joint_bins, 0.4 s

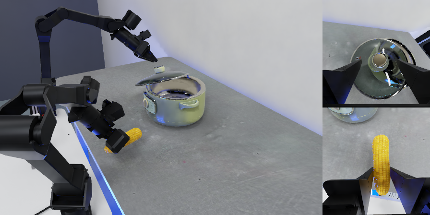R joints 60 63 36 -40 24 44, 175 -134 86, 53 10 -84, 20 -98 2, 31. L joints -3 99 80 -25 25 -5, 472 203 203, 64 -45 -62, -28 -89 35, 85. Camera -6 -771 586, 41 76 -50, 88 -47 0

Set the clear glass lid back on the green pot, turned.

128 128 128 128 128 128 0 128 128 126 130 128 128 252
